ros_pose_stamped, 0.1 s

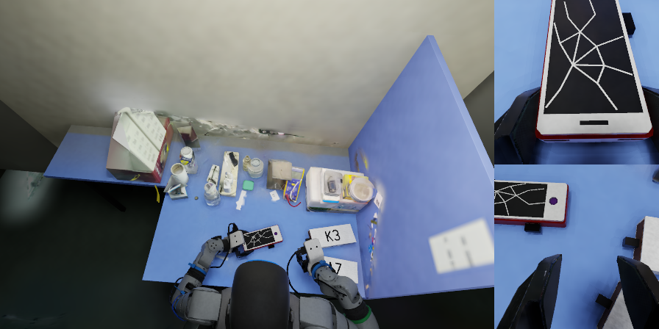R 189 -157 118, 62 26 -74, 37 -93 -1, 42. L 231 36 12, 30 -82 -48, -94 -34 0, 69. Camera 6 42 1026, 50 2 -87, 8 -100 2
right_pose: {position: {x: 0.1886, y: -0.1570, z: 0.1181}, orientation: {x: -0.916, y: -0.176, z: -0.354, w: 0.074}}
right_gripper: {position: 0.0421}
left_pose: {position: {x: 0.2306, y: 0.0363, z: 0.0116}, orientation: {x: 0.704, y: -0.495, z: 0.417, w: 0.291}}
left_gripper: {position: 0.0691}

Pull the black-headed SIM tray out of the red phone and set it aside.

right_pose: {position: {x: 0.1886, y: -0.1409, z: 0.1064}, orientation: {x: -0.922, y: -0.176, z: -0.338, w: 0.072}}
right_gripper: {position: 0.0423}
left_pose: {position: {x: 0.2308, y: 0.0362, z: 0.0116}, orientation: {x: 0.704, y: -0.495, z: 0.417, w: 0.291}}
left_gripper: {position: 0.0578}
